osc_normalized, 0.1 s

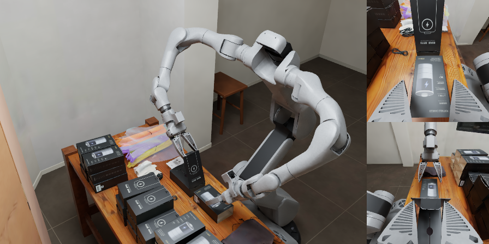R 370 -112 214, -4 78 -62, 100 5 0, 67. L 366 110 98, 3 -66 -75, -100 -3 0, 113. Base. Head 0 49. Camera 1180 1017 1353, -47 -68 -56, -83 56 0

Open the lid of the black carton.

[-0.001, 0.040, 0.010, 0.020, -0.003, 0.006, -0.11, 0.000, 0.002, -0.002, 0.000, 0.000, 0.000, -0.91, 0.000, 0.000, 0.000, 0.000, 0.000]
